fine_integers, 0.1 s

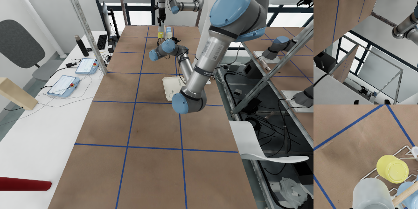R 383 -581 262, 0 0 -100, -55 -83 0, 62. L 224 50 371, -68 -73 -11, 32 -42 85, 42. Camera 377 1054 914, 3 -58 -82, -100 -4 -1
38273,-58124,26205,30058,-9036,10,6224,22366,5035,37065,17633,-1793,-9594,4152

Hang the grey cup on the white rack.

38275,-58113,26228,30055,-9036,19,3996,14827,11978,31713,18901,-5152,-10575,4188
